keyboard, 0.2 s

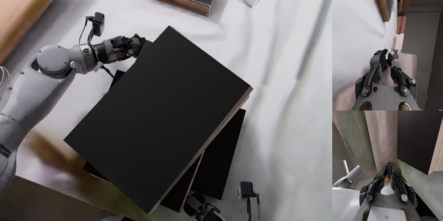R 58 789 -20, -73 21 64, 16 98 -14, 0. L -68 791 408, 88 24 40, 22 -97 10, 0. Camera 877, 0 97 25, 100 0 0

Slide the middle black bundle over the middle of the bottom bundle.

R> a5 r3 s2 L> d6 r3 s1
